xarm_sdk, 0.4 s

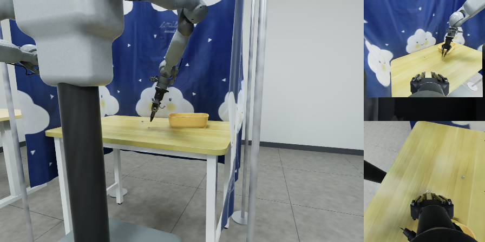R 485 -9 48, -12 31 -94, 93 36 0, 21. L 304 281 200, 69 -36 -62, -50 -87 -5, 27. Camera -587 -595 265, 92 34 -18, 35 -94 -1
right.set_servo_cartesian([484.6, -8.6, 48.4, -179.9, -19.2, 111.2])
right.set_gripper_position(195)
left.set_servo_cartesian([303.6, 280.9, 200.2, -175.7, -51.3, -33.2])
left.set_gripper_position(259)

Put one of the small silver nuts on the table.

right.set_servo_cartesian([496.4, -29.0, 71.1, -180.4, -17.1, 114.4])
right.set_gripper_position(198)
left.set_servo_cartesian([321.6, 248.3, 179.8, -174.1, -48.8, -44.8])
left.set_gripper_position(253)
